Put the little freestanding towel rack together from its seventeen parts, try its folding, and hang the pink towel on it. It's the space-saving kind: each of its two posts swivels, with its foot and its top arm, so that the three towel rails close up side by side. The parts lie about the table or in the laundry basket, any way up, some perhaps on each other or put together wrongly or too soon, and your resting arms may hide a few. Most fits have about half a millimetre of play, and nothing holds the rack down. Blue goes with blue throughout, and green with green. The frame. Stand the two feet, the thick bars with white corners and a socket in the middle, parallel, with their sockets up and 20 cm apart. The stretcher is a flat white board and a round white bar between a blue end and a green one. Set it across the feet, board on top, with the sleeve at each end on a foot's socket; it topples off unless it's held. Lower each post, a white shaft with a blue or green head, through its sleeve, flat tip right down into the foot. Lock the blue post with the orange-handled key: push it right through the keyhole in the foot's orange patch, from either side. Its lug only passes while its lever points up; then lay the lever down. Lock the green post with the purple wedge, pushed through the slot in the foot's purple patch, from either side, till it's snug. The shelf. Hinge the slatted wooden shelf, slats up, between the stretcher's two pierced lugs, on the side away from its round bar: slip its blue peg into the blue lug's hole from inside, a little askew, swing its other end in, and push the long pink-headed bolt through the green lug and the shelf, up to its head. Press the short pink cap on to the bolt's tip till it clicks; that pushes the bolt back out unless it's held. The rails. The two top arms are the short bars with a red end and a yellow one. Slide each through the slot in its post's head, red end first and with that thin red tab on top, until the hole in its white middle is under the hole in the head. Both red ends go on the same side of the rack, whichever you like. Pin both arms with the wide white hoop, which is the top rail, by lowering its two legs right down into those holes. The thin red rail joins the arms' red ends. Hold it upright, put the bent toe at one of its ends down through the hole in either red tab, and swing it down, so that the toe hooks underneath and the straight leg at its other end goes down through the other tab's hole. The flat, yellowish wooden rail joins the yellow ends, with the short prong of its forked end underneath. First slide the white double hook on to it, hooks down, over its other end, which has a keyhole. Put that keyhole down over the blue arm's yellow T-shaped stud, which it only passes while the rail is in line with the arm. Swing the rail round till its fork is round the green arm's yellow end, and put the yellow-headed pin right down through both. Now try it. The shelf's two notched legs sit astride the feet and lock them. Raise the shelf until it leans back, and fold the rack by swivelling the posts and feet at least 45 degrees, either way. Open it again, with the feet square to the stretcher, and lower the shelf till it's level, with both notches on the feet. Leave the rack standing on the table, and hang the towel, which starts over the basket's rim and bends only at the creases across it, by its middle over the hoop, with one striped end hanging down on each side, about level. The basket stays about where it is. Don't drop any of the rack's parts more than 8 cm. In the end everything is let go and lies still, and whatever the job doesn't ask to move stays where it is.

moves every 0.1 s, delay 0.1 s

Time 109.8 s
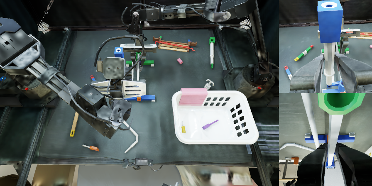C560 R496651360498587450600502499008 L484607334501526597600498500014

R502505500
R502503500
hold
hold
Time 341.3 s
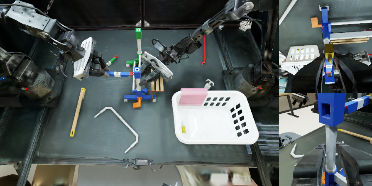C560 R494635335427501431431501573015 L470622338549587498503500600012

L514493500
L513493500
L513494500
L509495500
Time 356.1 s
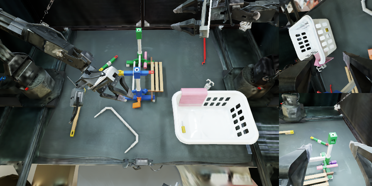C560 R526591371406524524521487597059 L489620311569562463442578523045

R513513475491492494500 L500503499491492502500
R513512473490491495500 L499505499491492502500
R511512476491492495500 L500503499492493502500
R507512481493494496500 L499504499494494502500
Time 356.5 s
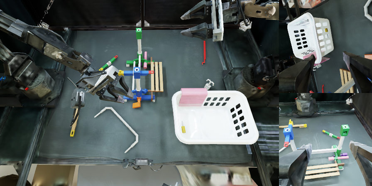C560 R532592362405529513512494599059 L489621310571560464439579511045

R502511490497497496500 L499505500490490502500
R499511495499498496500 L498508501487487503500
R497511497500499496500 L498510503485485503500
R497510498499499496500 L498509504486485503500
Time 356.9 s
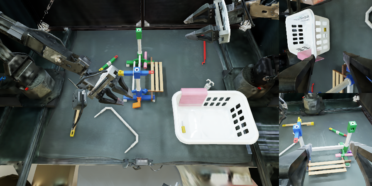C560 R534592359405530509509498600059 L488623310574558465437577494045

R497510499500499497500 L498508504489488503500
R497510500500499497500 L498507504490489503500
R497509500 L497508504491489503500
R498505500 L497508504491489503500
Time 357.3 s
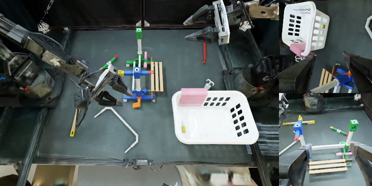C560 R534593359406532508508498600059 L488625312577555468437573474045

R499503501 L498507503493492502500
R499503500 L499504502497495501500
L499503501499497501500
L500502500
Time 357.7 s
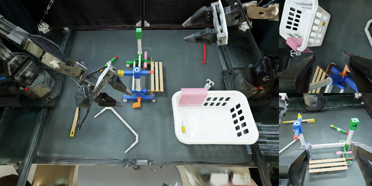C560 R533595359406533508508499600059 L487626313579554470439570464045

L500502500
L500502500
L500502500
L500502500
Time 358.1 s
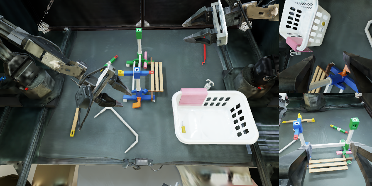C560 R533595359406533508508498600059 L487626313579554471439570463045

hold
hold
hold
hold
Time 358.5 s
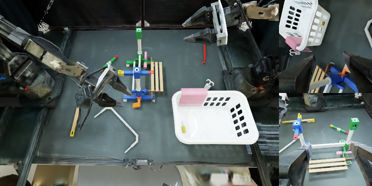C560 R533595359406533508508498600059 L487627313579554471439570462045

L498504504495494501500
L497508507489487502500
L495511511486483503500
L494512513486482503500
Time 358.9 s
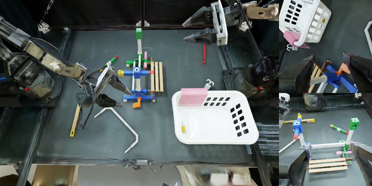C560 R533595359406533508508498600059 L486628314581553474442565451045

L493512514486482503500
L492513515486482503500
L491514516487481503500
L490514518487481503500
